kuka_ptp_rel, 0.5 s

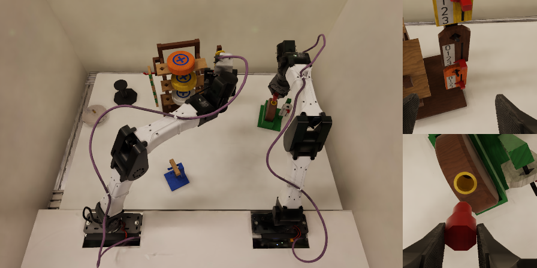R joints 0 124 128 -71 16 41, 480 -329 191, 37 -27 -89, -68 -73 -6, 22. L joints -51 123 114 -11 -44 -15, 464 -86 283, 97 -9 -23, -9 -100 3, 60. Camera -166 -8 964, 50 -1 -86, 0 -100 1

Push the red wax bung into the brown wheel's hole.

R: PTP_REL {A1 -0.06, A2 -0.10, A3 -0.16, A4 -0.11, A5 0.18, A6 -0.10}
R: GRIP(0.0)
L: PTP_REL {A1 0.64, A2 7.90, A3 0.37, A4 25.09, A5 -1.03, A6 20.48}
L: GRIP(60.0)
